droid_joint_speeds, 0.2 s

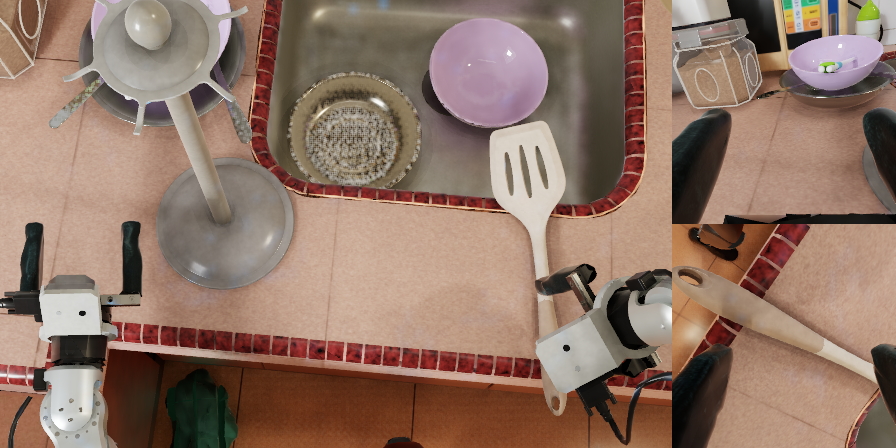R joints 25 -80 -19 0 4 -32 70, 179 -293 64, 20 28 -94, 92 27 27, 73. L joints -10 10 2 -1 -2 3 -15, 385 147 89, 98 -20 -1, -20 -97 -16, 73. Camera 72 -28 933, 29 -8 -95, -26 -97 0

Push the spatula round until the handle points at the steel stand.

[0.04, 0.02, -0.01, -0.02, -0.02, 0.02, -0.02, 0.00, 0.00, 0.00, 0.00, 0.00, 0.00, 0.00, 0.00, 0.00]
